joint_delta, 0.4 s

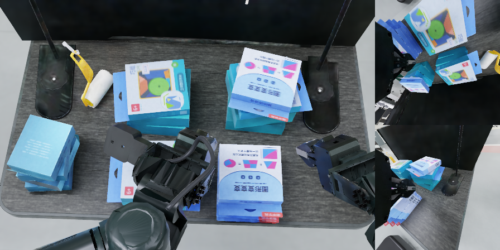R joints -20 -52 52 -111 -144 -24 -40, 481 -179 132, 56 31 -77, -72 -28 -64, 0. L joints -31 24 -69 -101 131 -42 47, 489 -2 132, 58 -32 -75, 70 -28 65, 0. Camera 163 29 907, 42 1 -91, 2 -100 0

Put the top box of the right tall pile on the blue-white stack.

R441538490568489510469500 L444474527600549602453500
